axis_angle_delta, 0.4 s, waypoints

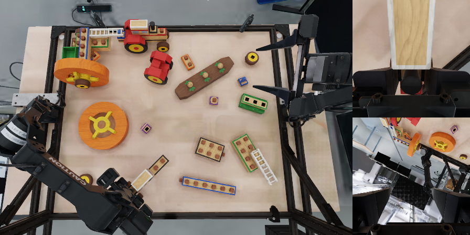R 17 -202 392, 18 91 -38, -90 0 -44, 71. L -279 128 89, 0 -2 -100, -71 -71 2, 31. Camera -172 -22 805, 20 0 -98, -1 -100 0

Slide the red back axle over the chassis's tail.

right position: 0.0 0.0 0.0; gripper: 7.2
left position: -0.3 0.2 -0.3; rotation: 0.04 -0.22 -0.97 2.5; gripper: 0.0
